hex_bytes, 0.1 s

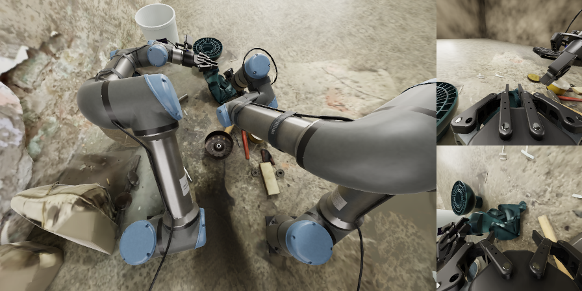R 66 628 591, -20 84 50, 59 51 -63, 88. L -18 594 710, 95 31 3, 8 -15 -99, 23. Camera 769, 0 92 40, 100 0 0

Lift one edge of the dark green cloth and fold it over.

8008008008008008000007CD7F98088167ED83DFEE
